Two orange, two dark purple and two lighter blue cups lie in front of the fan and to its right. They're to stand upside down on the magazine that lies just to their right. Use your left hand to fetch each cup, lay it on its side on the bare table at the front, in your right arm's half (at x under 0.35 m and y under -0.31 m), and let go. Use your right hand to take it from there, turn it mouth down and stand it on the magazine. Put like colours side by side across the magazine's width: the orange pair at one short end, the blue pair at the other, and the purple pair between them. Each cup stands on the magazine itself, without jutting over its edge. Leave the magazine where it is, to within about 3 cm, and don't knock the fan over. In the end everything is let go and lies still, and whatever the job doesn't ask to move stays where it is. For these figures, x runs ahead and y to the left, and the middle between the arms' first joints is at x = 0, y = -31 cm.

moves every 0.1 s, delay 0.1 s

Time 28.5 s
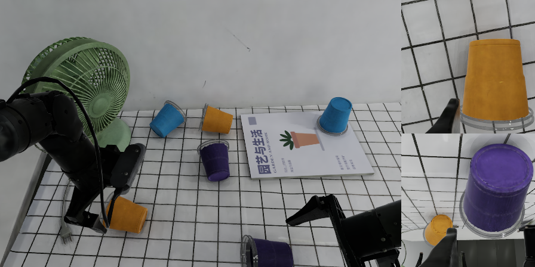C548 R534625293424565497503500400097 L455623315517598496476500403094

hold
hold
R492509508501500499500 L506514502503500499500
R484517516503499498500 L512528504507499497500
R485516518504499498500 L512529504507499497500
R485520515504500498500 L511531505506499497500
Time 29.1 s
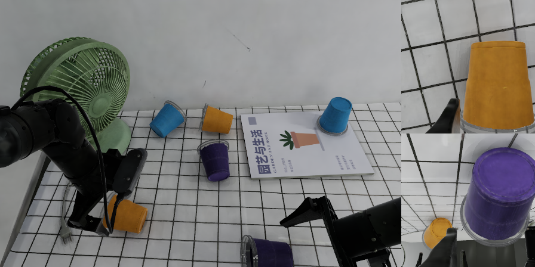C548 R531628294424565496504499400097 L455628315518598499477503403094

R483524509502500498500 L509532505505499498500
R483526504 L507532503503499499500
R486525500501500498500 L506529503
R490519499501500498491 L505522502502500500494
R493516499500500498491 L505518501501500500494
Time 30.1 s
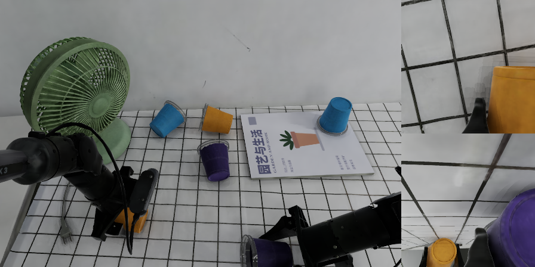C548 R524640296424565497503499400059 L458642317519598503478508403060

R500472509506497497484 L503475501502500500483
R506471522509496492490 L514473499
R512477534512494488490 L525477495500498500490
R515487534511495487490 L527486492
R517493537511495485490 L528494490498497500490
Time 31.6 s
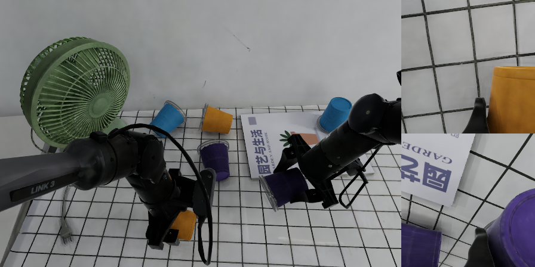C548 R538631330461592508531521407059 L485635309519598500484503401060

R513492532509495486490 L524500494500497499490
R514492535510495484490 L527500493500497499490
R515491541512494482490 L531500491500496499490
R516490543513494481490 L532500491500496499490
R516490542513494481490 L531500491500496499490
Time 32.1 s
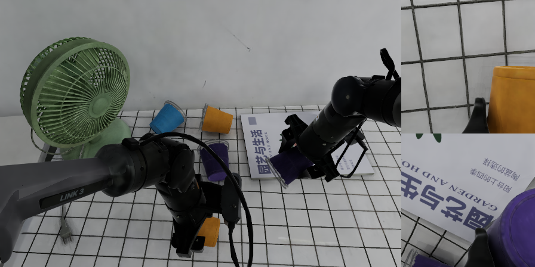C548 R544630343481597516542523413059 L496635306519598499487502401060

R515490541513494480490 L531500491500496499490
R514490540512494480490 L530500491500496499490
R513489539512494480490 L528500491499496499490
R512489538512494480490 L526500491499496499490
R511489537513494480490 L525501490499496500490
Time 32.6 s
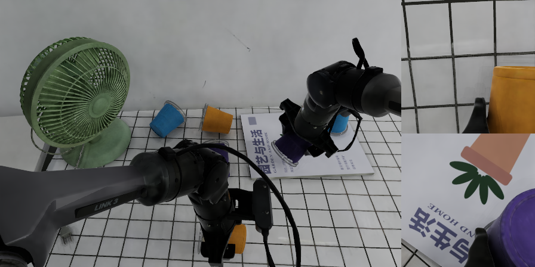C548 R550629358504596528556521420059 L508636302520598500491501400060

R510489536513494481490 L524501490500496500490
R509488534513494481490 L523501490500496500490
R509488533512494481490 L522500491500496500490
R508487532512494481490 L521500492500497500490
R507487530512494481490 L520501492500497500490
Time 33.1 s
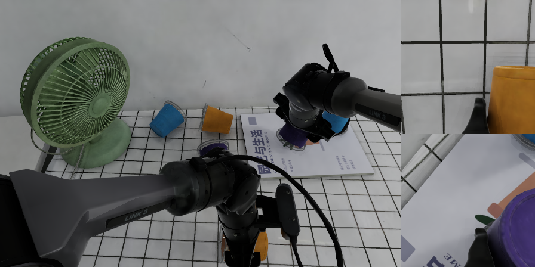C548 R555630370526587541568514428059 L517636299519598500496501400060

R506487529512495481490 L519501492500497500490
R505487527512495482490 L518501492499496500490
R504486526512495482490 L517501493500496500490
R503487523511495484490 L515501493500496500490
R502489520510495486490 L514501494500497500490
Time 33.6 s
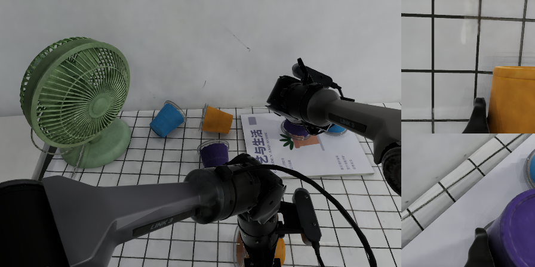C548 R558630379543574552576503435059 L523637297518598500500500400060

R500493515508497491490 L511503495
R498496510506498495490 L508505496
R497494508505499498490 L506504497
R496494506504499499490 L505504498
R496496506504499500490 L504505499
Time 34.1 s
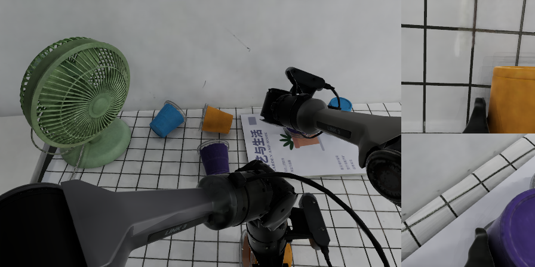C548 R559632382548567557577498437059 L525639295517599500502499400060

R496495506504499500490 L504504499
R496497506504498500490 L504506499
R495498506503498500490 L505507500
R495499505503498500490 L504506499
R495498505502497500490 L503505499
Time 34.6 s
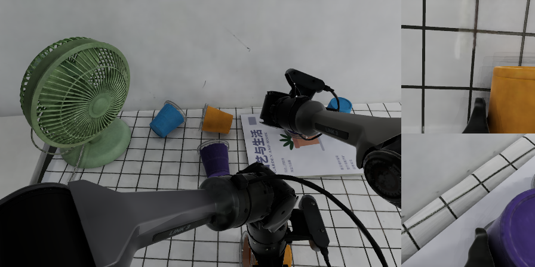C548 R560633382549566557577499436059 L526641295516599500502499400060

R495498505502497500490 L503503498
R495498504502497500490 L503502498
R495498504502498500490 L503502498
R495498504502498500490 L503502498
R495498503 L503501499
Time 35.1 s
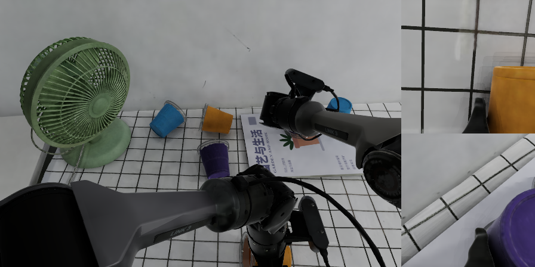C548 R560633383549565558577499436059 L526641295517599500502500400060

R496498503 L502500499
R497498502
R497498501
R498498501
R498498501
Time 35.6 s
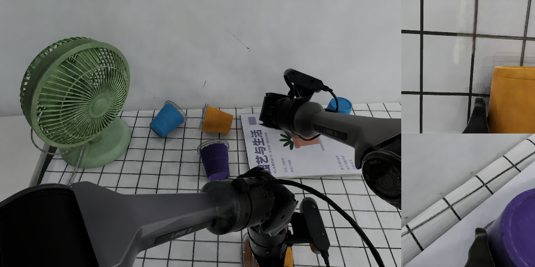C548 R559633383549565559578499437059 L526642295518598501502500400060

hold
hold
hold
hold
hold
hold
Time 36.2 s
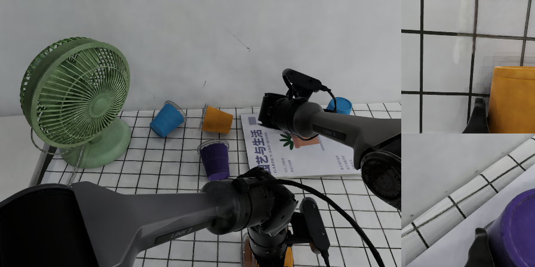C548 R558633383547565559578500438059 L526642295518598501502500400060

hold
R501501500500500500522 L500501500500499500529
R501502500500500500522 L500502499500499500529
R500489495500501500515 L499486502501499499521
R500476489500502500500 L497469505
R495467480498503503500 L490453503501500498500
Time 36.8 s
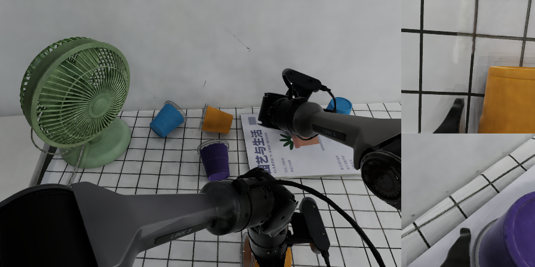C548 R558632383547565560578501438080 L527641295518598501503500400087

R492463471496503505500 L482443500500500497500
R490475467493503510500 L474449506501502496500
R490489466491502513500 L469460513502503496500
R491499468491502513500 L468473515503504497500
R492503465490503514500 L470481523505504497500
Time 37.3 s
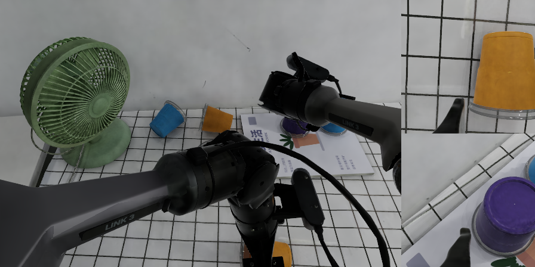C548 R552621374540573555576508435080 L520622297524597503503502400088

R493503461490504515500 L473485530506504496500
R495501466491503512500 L479489529506504496500
R496501465491504513500 L482493533506504497500
R497502464491505514500 L484495538507504498500
R499503469492504512500 L487496533506503499500
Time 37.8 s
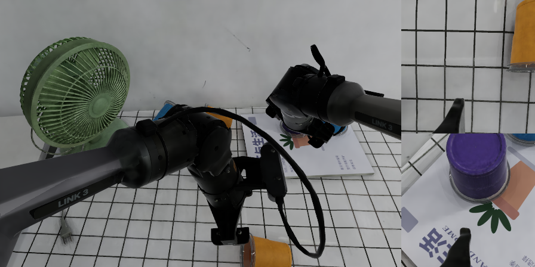C548 R550622360529586543570512429080 L511618308528596507499508400088

R497504466492504513507 L487496536506503499500
R496504462490505514507 L486496539505504500500
R495504457489506516507 L487496544506505500500
R494504456489506517500 L487496546506505500500
R495505457489506517505 L488497543505505500500
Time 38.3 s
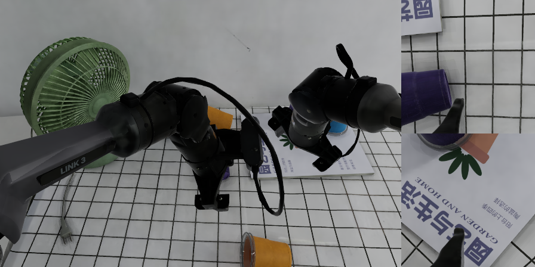C548 R546623345514594530562516423088 L506617323530594514495516401088

R494505459489506517500 L488498542505504500500
R494504461490506517505 L489498540505504500500
R494503462490506517500 L490498539505504500500
R495503463491506517505 L490498538505505500500
R495502464491507516500 L490498536505505500500
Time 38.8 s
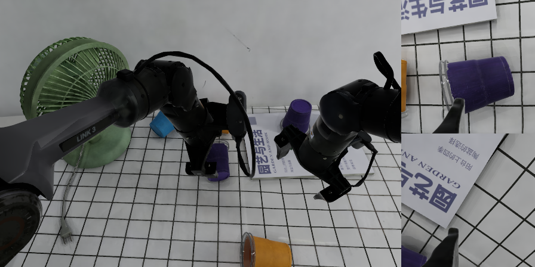C548 R543624329493599516551517416096 L502616340532593520491524403088

R495502466491507516500 L491499534504505499500
R494502468491507516500 L491499533504504499500
R494502470491507516500 L492499532504504499500
R494502471492507516500 L492499530504504500500
R495501472492507516500 L492499528504505500500
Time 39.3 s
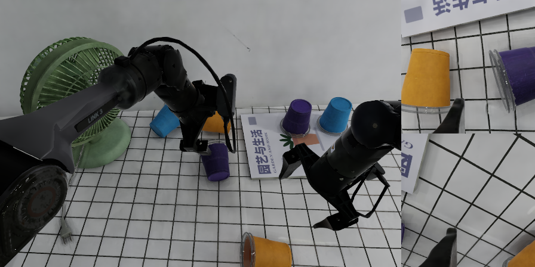C548 R540625316473596505539515409097 L500616355535590525487531406088

R495501473492507515500 L492499527504505500500
R495501475492507515500 L493500525504505500500
R495501476492507515500 L493501524504505499500
R495500477492507514500 L495502522504505499500
R495500478492508514500 L495503521504504499500
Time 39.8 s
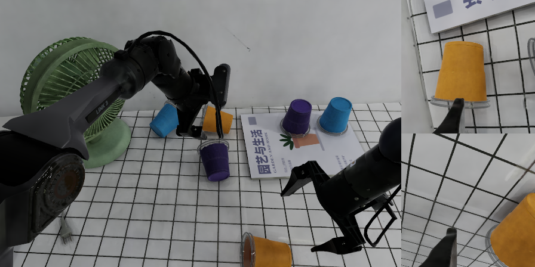C548 R538625306455589499527513405097 L499617366538588528483537409088

R496500479493508514500 L496504519504504500500
R496500479493507514500 L497505517504504500500
R495500480493506514500 L498506515503504500500
R495499481492506513500 L499506513503504499500
R496498486494504510500 L499504510503503499500
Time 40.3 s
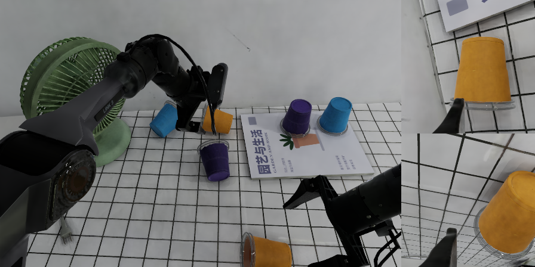C548 R536626300440580498515508402097 L499620372540587530479541411088

R497498487495504509500 L499503508503503499500
R497498487495504509500 L499503509503502500500
R497498488495503508500 L499502508503502500500
R497498488495503508500 L499502508
R497498488495504509500 L499503508503502499500
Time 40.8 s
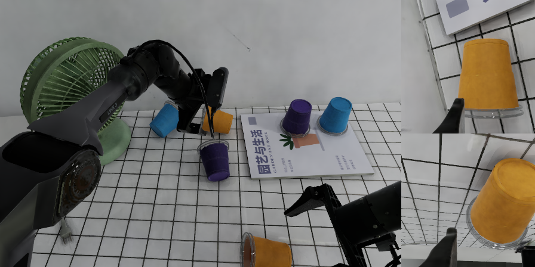C548 R535625297432573497510505401097 L500623373541586530476542413088

R497499487494505510500 L500503508503502499500
R497499487494505510500 L499503508503502499500
R497498490496503507500 L498502506
R497499492497502505500 L497499505
R498499494497501503500 L497498505
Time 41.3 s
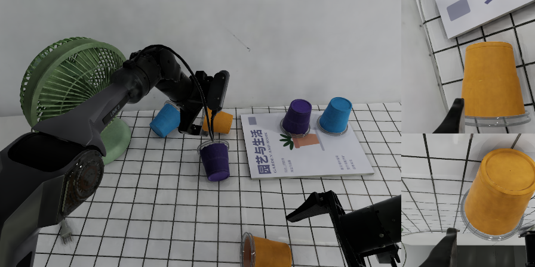C548 R535625294426567498504502400097 L501625374543585530474544414088

R499499494497501503500 L496498504
R499500494497501503500 L496498504
R499500494497501503500 L497498504
R499500495497500502500 L498498503
R499500497
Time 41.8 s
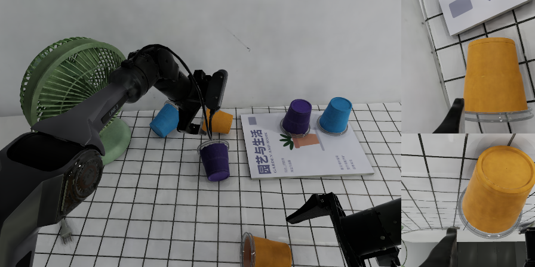C548 R534625293425566498503501400097 L500624375543585531474544414088

hold
hold
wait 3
R492511505501503499500 L505509508498499498500
R483522511501507498500 L510517516496499495500
R479530512502507498500 L512528516495500494493
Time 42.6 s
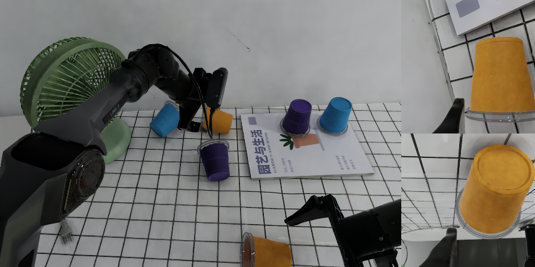C548 R533626293424565498502498400097 L501625378544583532475546415088

R479533511502506497500 L511536511494501494493
R483528507502503498500 L513533505496502498500
R486524504502501498500 L515527502498502501500
R490518502502500498491 L512519500
R492515501502500498491 L510514499
